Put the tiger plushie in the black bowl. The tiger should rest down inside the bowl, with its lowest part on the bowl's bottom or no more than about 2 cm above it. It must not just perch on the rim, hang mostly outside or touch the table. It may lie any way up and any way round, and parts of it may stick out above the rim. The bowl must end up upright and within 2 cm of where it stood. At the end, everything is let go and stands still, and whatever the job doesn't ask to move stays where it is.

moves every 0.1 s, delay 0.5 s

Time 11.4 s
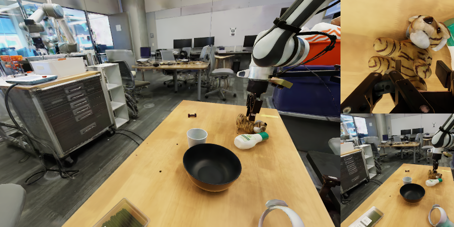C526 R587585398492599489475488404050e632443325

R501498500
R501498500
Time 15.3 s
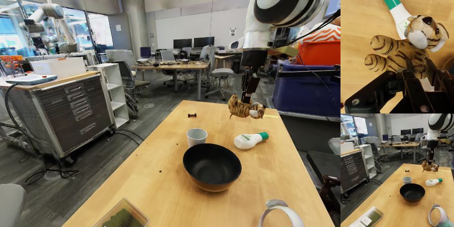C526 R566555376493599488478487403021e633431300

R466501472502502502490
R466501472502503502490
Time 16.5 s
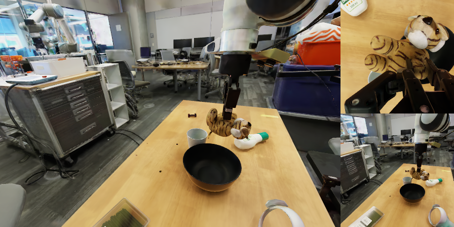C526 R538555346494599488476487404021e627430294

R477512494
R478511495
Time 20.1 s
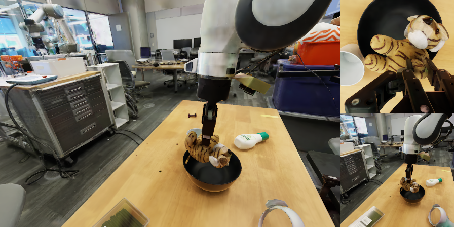C526 R521566332491599490475488404021e618435301

R500518500
R500516499
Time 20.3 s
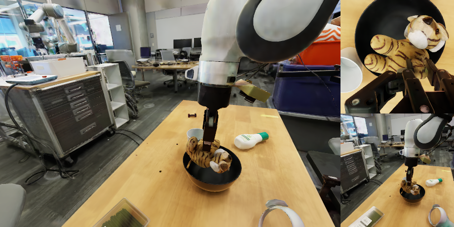C526 R522570331492599490475488404021e617436303

R500515499
R500515499
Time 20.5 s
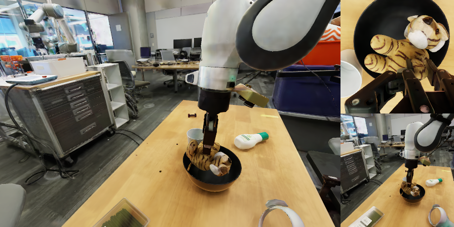C526 R522573332492599490475488404021e616437305

R500514499
R501511500
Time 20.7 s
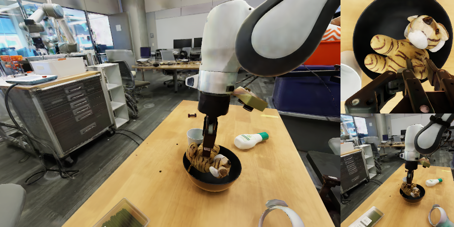C526 R522575332491599490475488404021e615438306

R501508500
R501506500
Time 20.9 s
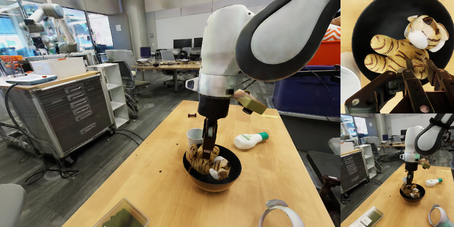C526 R522577332491599489475488404021e614439307

R500505500
R500505500
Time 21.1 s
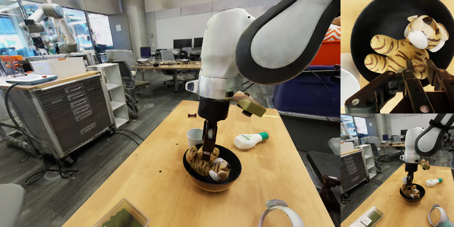C526 R522578332491599489475488404021e614439307

R500505499
R501503499
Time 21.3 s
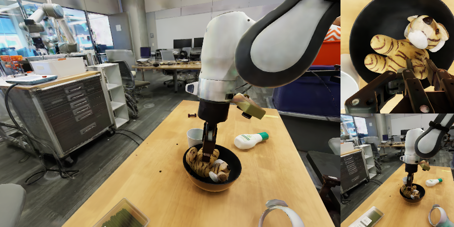C526 R522579332491599489475487404021e613440308

R501502500
hold
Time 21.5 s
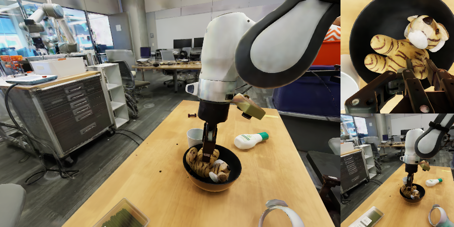C526 R522580332491599489475488404021e613440308

hold
hold
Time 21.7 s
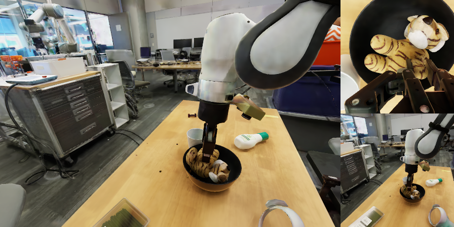C526 R522580332491599490475488404021e613440308

R500499499500499500540
R500498499500499500540
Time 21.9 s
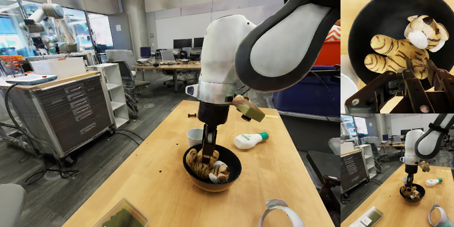C526 R522581331491599490475488404021e612440308

R500498499500499500540
R500497500500500500540
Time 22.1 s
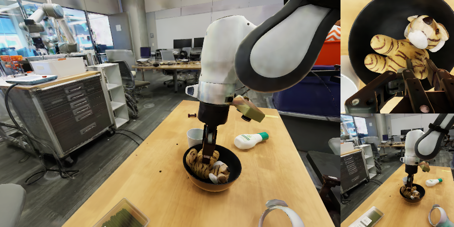C526 R522581332492599490475488404021e612441308

R502479502500500500540
R504461503500500500535
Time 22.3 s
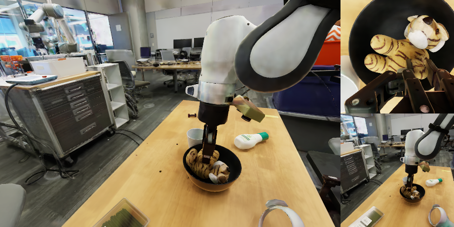C526 R522581332492599490475488404021e612441308

R506444505500500500525
R509433504499499499516
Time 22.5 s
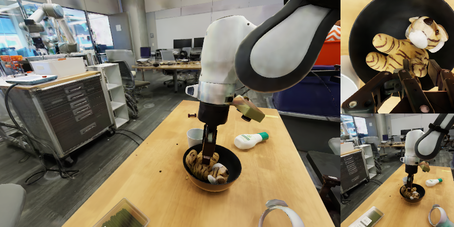C526 R522581332492599490475488404034e612441308

R509446501498498499507
R508464498
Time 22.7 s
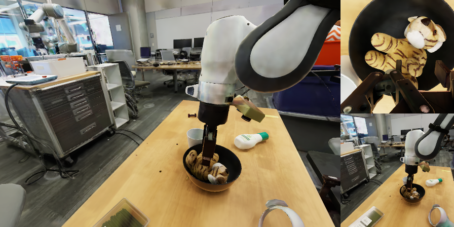C526 R522581332491599490475488404053e612440308

R506482496497498499500
R505494494497498499500
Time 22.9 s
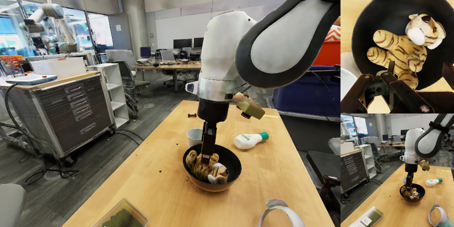C526 R521579332491599491475489404067e613440307

R505498494496498499500
R504497496497499499500
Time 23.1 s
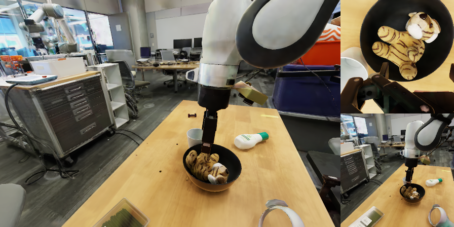C526 R522569334491599492474490404083e617436303

R502497498
R500497500
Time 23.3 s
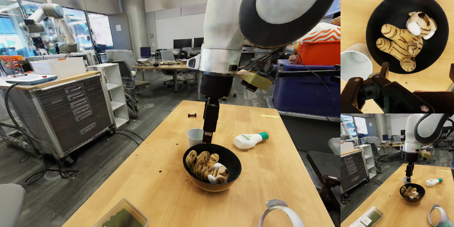C526 R522563335491599493474491404083e620434299

R499496500
R499496500
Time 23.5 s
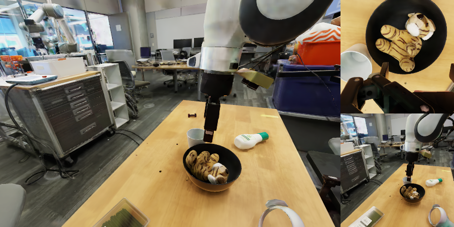C526 R523563334491599492475490404083e620434299

R499497500
R499498501
